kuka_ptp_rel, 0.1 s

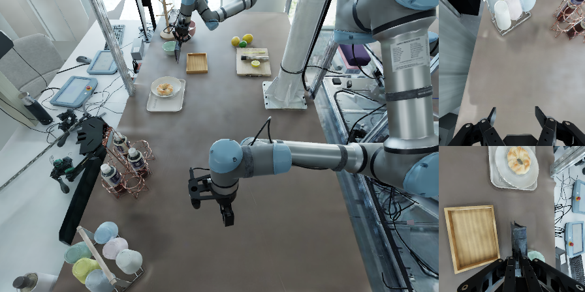R joints 56 -59 82 -71 112 -38, 693 -354 146, 30 -1 -95, 95 -4 30, 9. L joints -97 -76 -107 -81 -132 -4, 374 866 276, 0 6 -100, 23 -97 -6, 88. Camera 381 1129 1006, 1 -58 -81, -100 -3 0

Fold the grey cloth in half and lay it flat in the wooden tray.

R: PTP_REL {A1 -0.02, A2 0.00, A3 -0.07, A4 0.07, A5 -0.01, A6 0.01}
R: GRIP(0.0)
